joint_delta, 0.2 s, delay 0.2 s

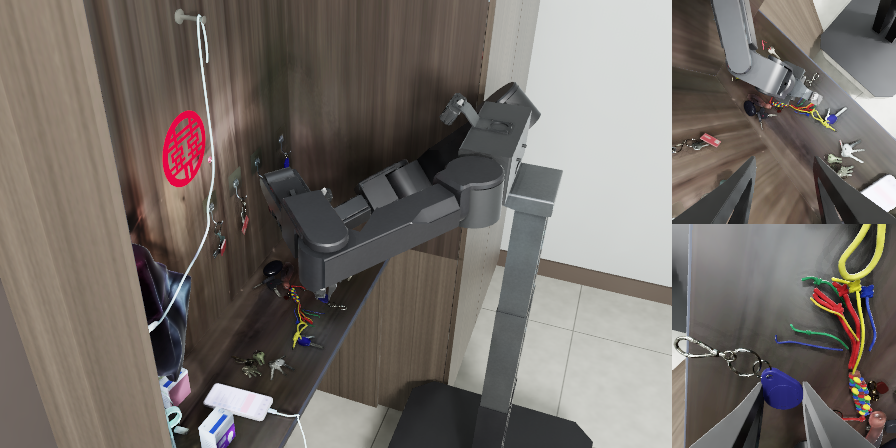R joints -44 -1 70 -51 -18 55 62, 406 42 51, 2 0 -100, 95 31 1, 29. L joints 87 -57 -85 102 5 -68 17, 397 203 388, 2 -56 -83, -66 62 -43, 45. Camera -212 1463 1355, 31 -76 -56, -93 -38 0

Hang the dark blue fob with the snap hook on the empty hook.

R512499468491474468460471 L500500500500500500500502
